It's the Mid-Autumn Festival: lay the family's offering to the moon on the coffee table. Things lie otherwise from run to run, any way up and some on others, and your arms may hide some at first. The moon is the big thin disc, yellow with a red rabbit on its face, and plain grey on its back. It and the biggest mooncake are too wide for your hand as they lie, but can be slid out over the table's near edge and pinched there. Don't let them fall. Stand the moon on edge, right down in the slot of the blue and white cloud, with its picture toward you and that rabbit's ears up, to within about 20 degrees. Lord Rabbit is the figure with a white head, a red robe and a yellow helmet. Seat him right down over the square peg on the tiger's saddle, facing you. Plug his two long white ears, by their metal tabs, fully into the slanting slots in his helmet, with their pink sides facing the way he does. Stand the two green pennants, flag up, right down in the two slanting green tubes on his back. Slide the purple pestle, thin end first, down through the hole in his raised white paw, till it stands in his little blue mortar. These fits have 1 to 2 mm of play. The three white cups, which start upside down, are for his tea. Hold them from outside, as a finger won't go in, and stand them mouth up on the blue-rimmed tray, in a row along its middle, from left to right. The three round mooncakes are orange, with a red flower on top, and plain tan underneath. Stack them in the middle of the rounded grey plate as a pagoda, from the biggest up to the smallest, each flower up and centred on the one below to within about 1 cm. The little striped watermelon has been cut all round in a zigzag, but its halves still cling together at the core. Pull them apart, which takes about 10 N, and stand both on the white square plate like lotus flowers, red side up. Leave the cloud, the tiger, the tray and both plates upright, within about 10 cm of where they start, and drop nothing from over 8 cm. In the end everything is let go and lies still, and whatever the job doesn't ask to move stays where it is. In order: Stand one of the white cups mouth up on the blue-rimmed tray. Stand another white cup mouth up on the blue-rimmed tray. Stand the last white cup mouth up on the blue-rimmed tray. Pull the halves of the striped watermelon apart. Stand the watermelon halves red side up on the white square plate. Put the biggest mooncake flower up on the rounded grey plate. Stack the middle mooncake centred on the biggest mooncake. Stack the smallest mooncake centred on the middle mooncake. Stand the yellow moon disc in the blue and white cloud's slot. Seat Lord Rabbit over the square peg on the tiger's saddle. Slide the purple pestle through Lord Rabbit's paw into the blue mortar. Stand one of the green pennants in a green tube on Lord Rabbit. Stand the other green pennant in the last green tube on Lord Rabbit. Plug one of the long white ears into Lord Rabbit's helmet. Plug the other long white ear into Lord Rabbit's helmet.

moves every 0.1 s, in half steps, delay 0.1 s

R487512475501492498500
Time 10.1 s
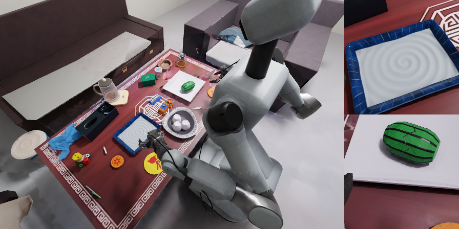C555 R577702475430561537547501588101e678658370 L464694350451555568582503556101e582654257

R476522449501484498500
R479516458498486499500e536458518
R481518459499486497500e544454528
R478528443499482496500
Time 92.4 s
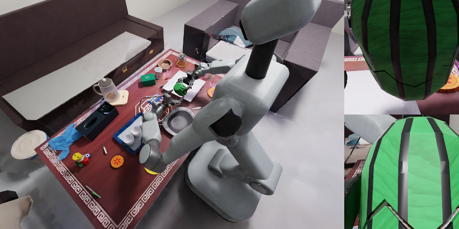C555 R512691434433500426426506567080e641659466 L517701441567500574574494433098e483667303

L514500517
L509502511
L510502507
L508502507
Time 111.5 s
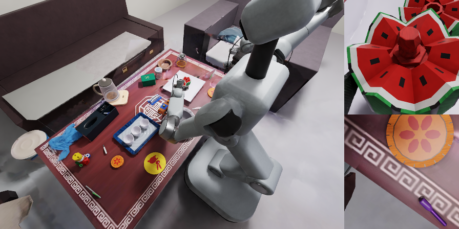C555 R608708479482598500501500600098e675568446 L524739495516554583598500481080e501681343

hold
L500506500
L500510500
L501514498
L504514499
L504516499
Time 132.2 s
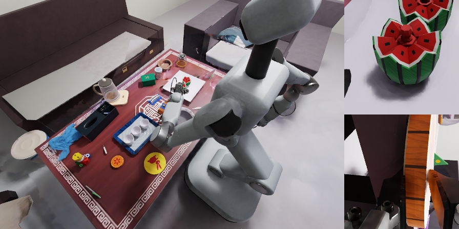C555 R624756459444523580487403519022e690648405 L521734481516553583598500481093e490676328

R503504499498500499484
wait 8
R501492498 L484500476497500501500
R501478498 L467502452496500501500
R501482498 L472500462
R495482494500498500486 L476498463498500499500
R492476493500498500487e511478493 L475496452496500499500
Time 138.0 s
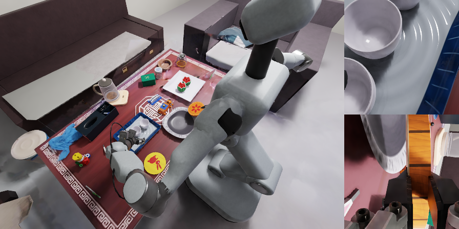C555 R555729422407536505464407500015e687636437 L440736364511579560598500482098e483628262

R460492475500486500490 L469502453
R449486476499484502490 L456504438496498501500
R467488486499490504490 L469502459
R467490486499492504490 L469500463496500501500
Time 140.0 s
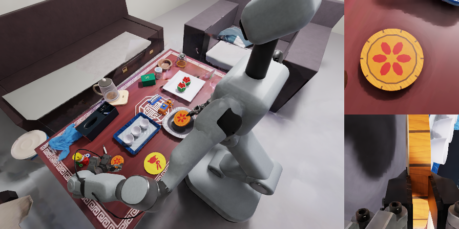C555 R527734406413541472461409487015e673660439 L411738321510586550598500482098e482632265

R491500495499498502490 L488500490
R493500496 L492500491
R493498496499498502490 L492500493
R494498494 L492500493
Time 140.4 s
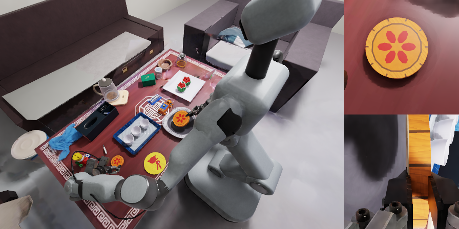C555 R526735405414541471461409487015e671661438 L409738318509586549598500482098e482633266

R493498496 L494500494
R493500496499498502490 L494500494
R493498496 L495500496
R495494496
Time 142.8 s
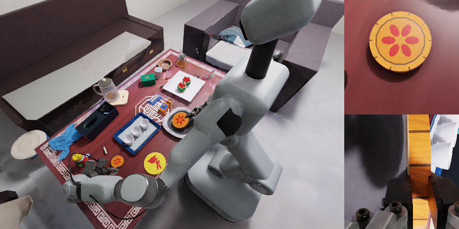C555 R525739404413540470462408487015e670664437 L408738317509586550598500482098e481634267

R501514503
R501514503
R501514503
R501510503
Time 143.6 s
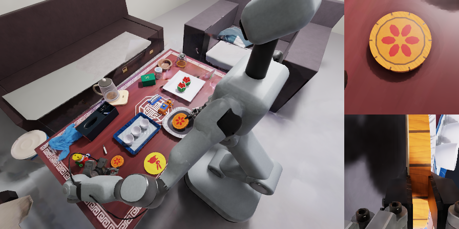C555 R525742404413540470462408487015e669666436 L408738317509586550598500482098e481634267

R501508503
R501508503
R500508500
R499508502
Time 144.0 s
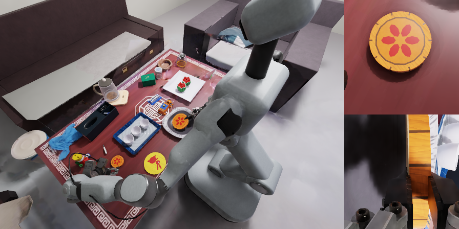C555 R525743404413540470462408487015e668666436 L408738317509586550598500482098e481634267

R501508503
R501508503
R501506503
R500500500
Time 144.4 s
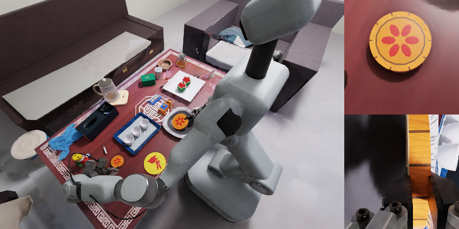C555 R524743404413539470463408487015e668667436 L408738317509586550598500482098e481634267

hold
hold
hold
hold
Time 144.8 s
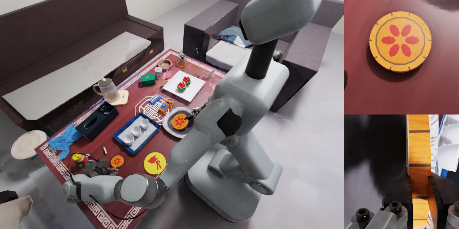C555 R524743404413540469463408487015e668667436 L408738317509586550598500482098e481634267

R497492501499500502521
R494484500499500502521
R496490501502500492533
R501500503507500483521
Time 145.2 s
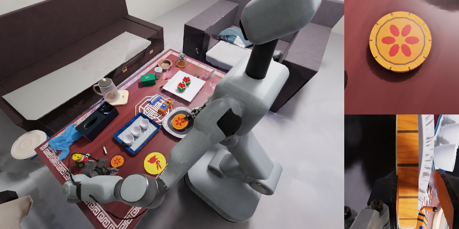C555 R524742404415542469460409487039e668666436 L408738317509586550598500482098e481634267

R499500504507500483512
R497500501507500483500
R497502503507500483511
R494500500505500483511
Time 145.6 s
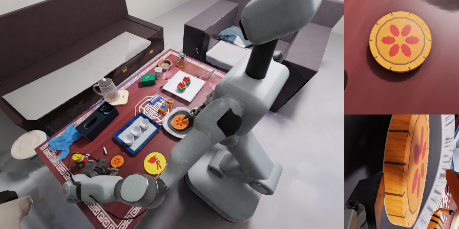C555 R525744404421555472448417482054e667667437 L408738317509586550598500482098e481634267

R492502500507500483507
R490502497507500485500
R494504498505500483505
R496506501505500483505
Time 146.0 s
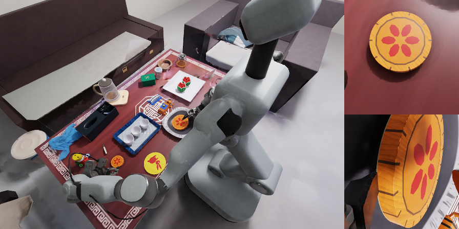C555 R525746404430567475437426478063e663670437 L408738317509586550598500482098e481634267

R494504500507500483500
R496506499507500483500
R494504498505500483500
R496506499505500483500
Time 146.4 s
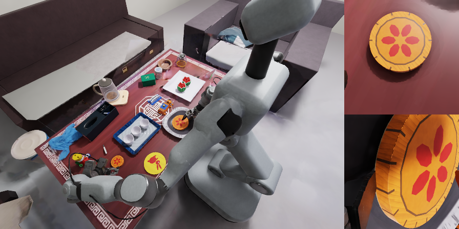C555 R525748404441577479427437475066e657675436 L408738317509586550598500482098e481634267

R494504500507500485500
R498506499507500483500
R504502501503500490500
R508498502
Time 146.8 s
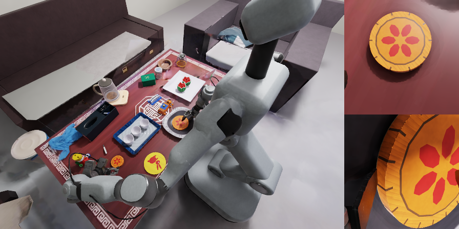C555 R525749404449584481421445472066e652678436 L408738317509586550598500482098e481634267

R516500509
R519498508
R520480508
R520464508
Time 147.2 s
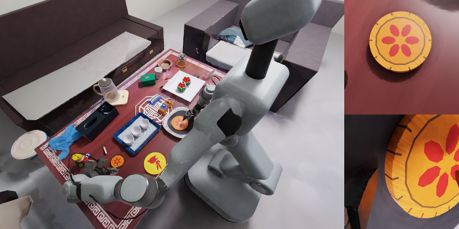C555 R529748405449584481421446472066e655676438 L408738317509586550598500482098e481634267

R524442511
R527428513
R531416514e531468514
R533410514e533464516
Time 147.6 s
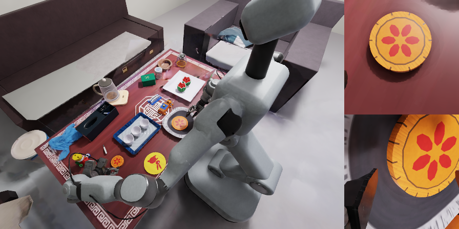C555 R535734408449584481420446473066e660670441 L408738317509586550598500482098e481634267

R527418513
R523430513
R512462508
R503488505
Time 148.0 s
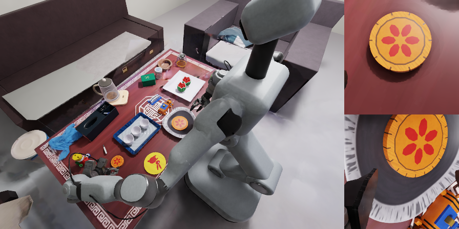C555 R540721409449584481421445472066e664665444 L408738317509586550598500482098e481634267

hold
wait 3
L523500522497510503500
L544498541494518505500
L542500534496514501500
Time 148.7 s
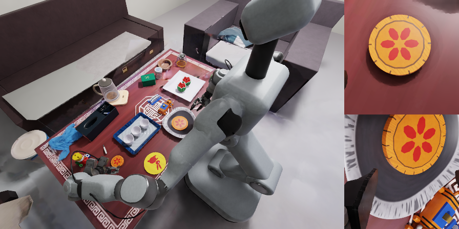C555 R540721410449584481421445472066e664664445 L411737321510587547597502476098e482632266

L542500534497516501500
L549500538495520503500
L551498545497520503500
L552498548497520503500
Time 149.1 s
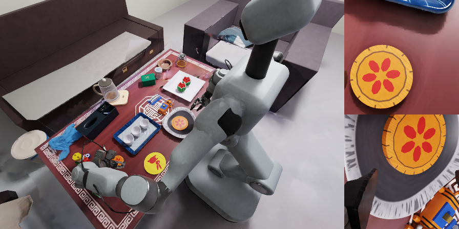C555 R540721410449584481421445472066e664664445 L420737329514589544593503464098e483629264

L555500544494520505500
L557498551497522503500
L560498550497522503500
L557496551494522505500
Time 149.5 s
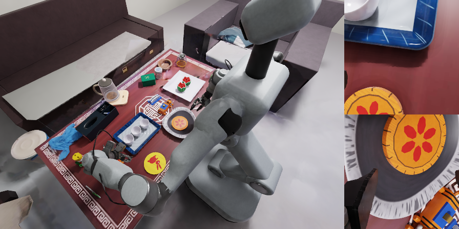C555 R540721410449584482421446472066e664664445 L430737338517591539587504451098e483628263

L559494554496522505500
L537496536499514502500
L537498535497514501500e503518503
L545498539495518503500e502520507
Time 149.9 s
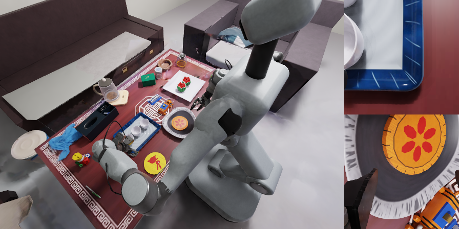C555 R540721410449584482421446472066e664664445 L438736345519593533580505441098e483629263

L559494560499522504500
L539498535499514502500
L539496535499514502500
L546498539494518505500
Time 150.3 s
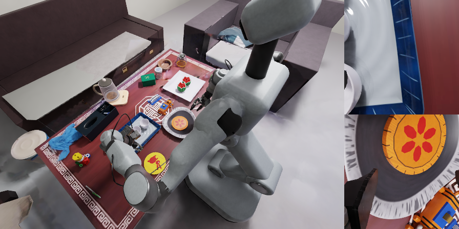C555 R540721410449584482421446472066e664664445 L447736353520593529573505432098e482632265

L560494558497522503500
L540496540499514502500
L536496534497514501500
L545498539495518503500
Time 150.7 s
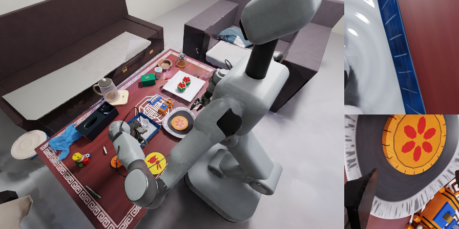C555 R540721410449584482421446472066e664664445 L455735361521595524564505423098e481636268

L560496558499522504500
L539496535499514502500
L537496535497514501500
L542498540494518505500
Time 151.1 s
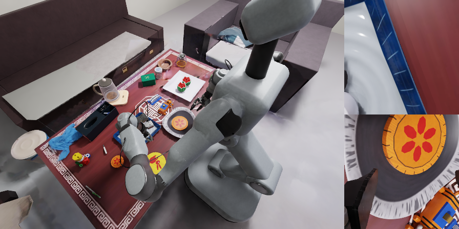C555 R540721410449584482421446472066e664664445 L463735369522596519554504416098e479640274

L560496556499524504500
L539496535499516502500
L538496533497514503500
L544496541496518505500
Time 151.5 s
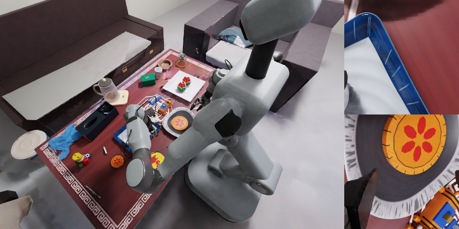C555 R540721410449584482421446472066e664664445 L472735377521597514543504410098e476645281

L560494556497522503500e477514556
L536498532497514501500e478496537
L534498531497514503500
L543498538496518505500
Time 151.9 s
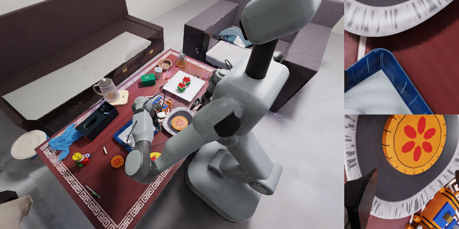C555 R540721410449584482421446472066e664664445 L480734385520598509532502405098e473647290

L556496551497522503500
L536496532497514501500e478488545
L529498528499510502500e476478539
L521500521496510505500
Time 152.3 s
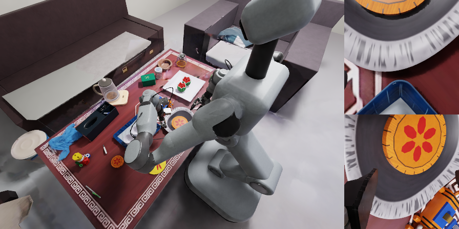C555 R540721410449584482421446472066e664664445 L489733393519598506521501402098e470648299

L526500523497512501500
L521498519497510501500
L513500512499506502500e481472528
L514500510499504502500e478464525
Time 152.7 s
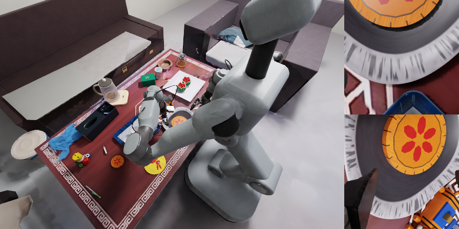C555 R540721410449584482421446472066e664664445 L494733398519598504514501401098e468647306

L505500504497504503500
L510500507
L510500507500504500500
L508502507497504501500e485472522
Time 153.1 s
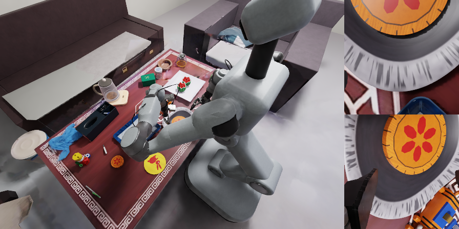C555 R540721410449584482421446472066e664664445 L495733399518598502512500401098e465643310

L508500507e482466526
hold
hold
hold
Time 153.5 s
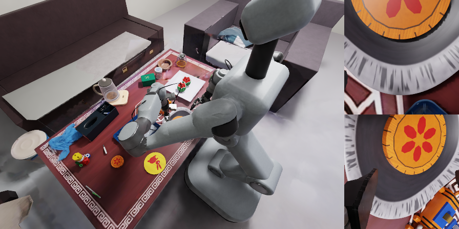C555 R540721410449584482421446472066e664664445 L496733400517599501510499401098e463640313

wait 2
L503506499500500500496
L503510499
L503514497500498500500
L503514497500496500492e495486503
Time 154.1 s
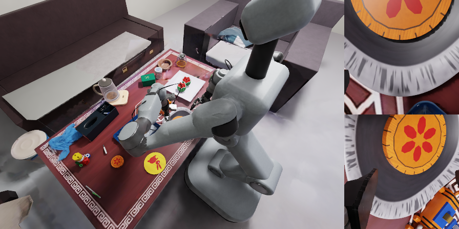C555 R540721410449584482421446472066e664664445 L497734400517599502511500401095e463639313

L504516495500496500493e492482504
L498512493499496502495
L500512494498496499492
L503512497500496500493
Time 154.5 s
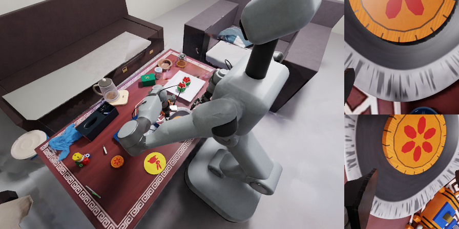C555 R540721410449584482421446472066e664664445 L497736400517599502514500401086e463638313

L503514497500496500495
L506514494498498499493e497492503
L504514495498496499494e497492503
L501512496500496500495
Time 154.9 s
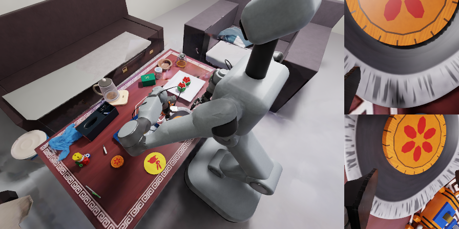C555 R540721410449584482421446472066e664664445 L498739399517599502517499401077e463638313

L503512497500496500492
L504514493500496500493
L504514495500498500495
L504514495498498499492
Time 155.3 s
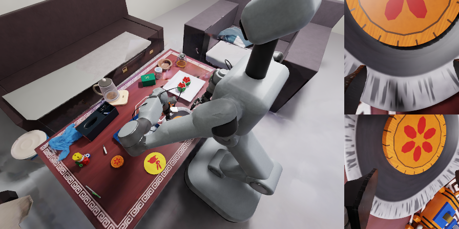C555 R540721410449584482421446472066e664664445 L498741399517599503519500402070e463639313

L504514495500496500493
L505514497500496500495
L506514494498496499494
L503514497500496500495
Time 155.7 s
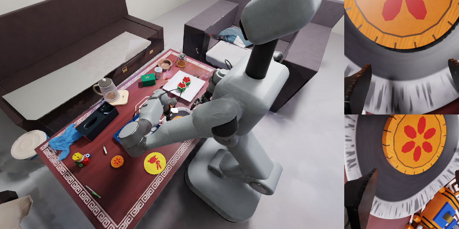C555 R540721410449584482421446472066e664664445 L499744399517599503522500402062e463640313

L504514495
L504514495498498499500
L504516495498496499500
L506514495
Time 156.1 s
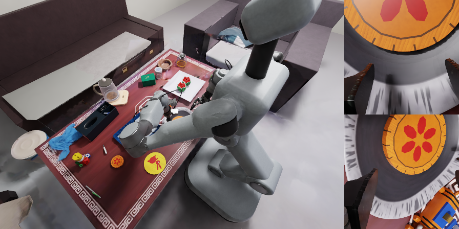C555 R540721410449584482421446472066e664664445 L499746399516599504524500403059e464641313

L506514495
L503514497500498500500
L503514499
L505514497
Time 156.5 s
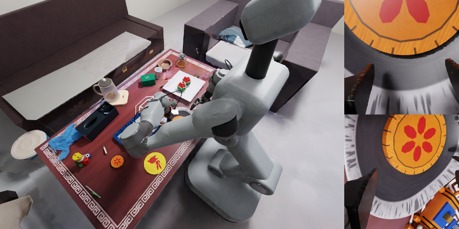C555 R540721410449584482421446472066e664664445 L500748398517599504525500403059e464642313

L504516499
L505516497
L505514497
L504514499
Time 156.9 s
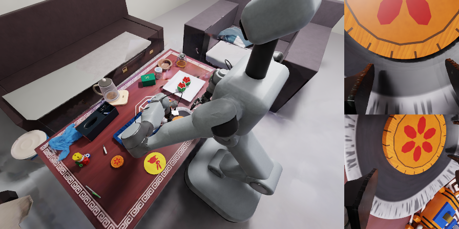C555 R540721410449584482421446472066e664664445 L500751398516599504526500403059e465644313

L504514499
L503512497
L503510497
L503508499
